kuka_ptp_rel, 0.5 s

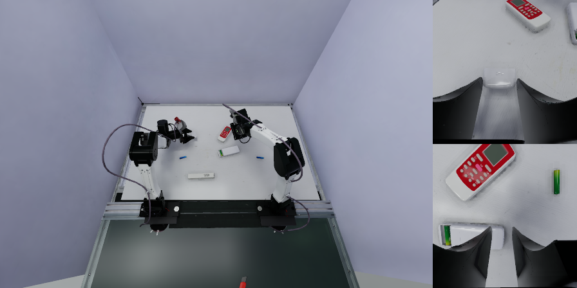R joints 25 108 81 -29 3 4, 413 -118 87, 52 19 -83, 34 -94 0, 28. L joints 0 120 57 38 64 25, 452 166 56, 41 -89 -21, -91 -41 -3, 48. Camera -171 21 957, 52 -1 -85, -1 -100 1

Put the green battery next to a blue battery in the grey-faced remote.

R: PTP_REL {A1 -8.46, A2 3.01, A3 0.54, A4 5.65, A5 -6.89, A6 -8.22}
R: GRIP(27.8)
L: GRIP(43.0)
